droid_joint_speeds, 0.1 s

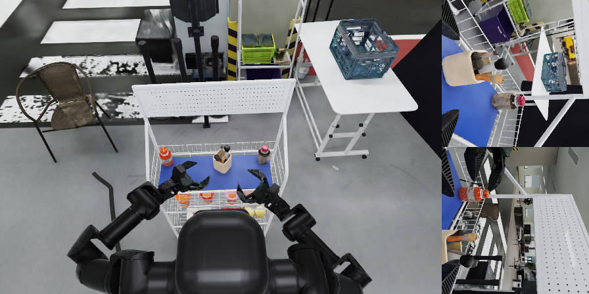R joints 7 -43 26 -111 -34 -7 11, 471 -86 222, 71 71 0, 71 -71 0, 89. L joints -20 54 -42 -114 44 20 -4, 527 78 194, 65 -67 -35, -74 -66 -10, 89. Camera -97 -11 1277, 57 1 -82, -2 -100 -2

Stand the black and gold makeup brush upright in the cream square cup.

done
